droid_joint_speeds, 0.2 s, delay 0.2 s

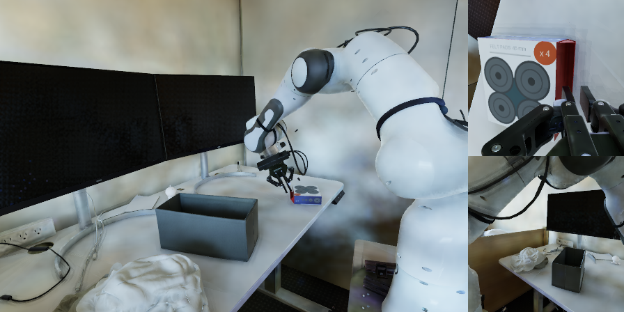R joints -44 46 0 -85 -24 116 42, 404 -519 47, -42 -11 -90, 86 27 -43, 14. Camera 133 511 458, 44 -86 -24, -89 -45 -4

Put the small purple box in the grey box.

[-0.02, 0.02, 0.00, -0.04, -0.02, 0.06, 0.01, 0.83]
